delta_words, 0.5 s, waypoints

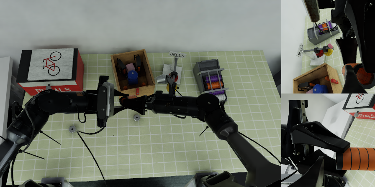R 0 615 252, -94 29 17, 34 84 43, 100. L -27 592 244, 80 54 25, -4 47 -88, 30. Camera 909, 4 91 42, 100 -4 0

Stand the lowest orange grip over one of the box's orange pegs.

R right 60 cw 1 open 1 L up 1 away 2 ccw 1 close 9
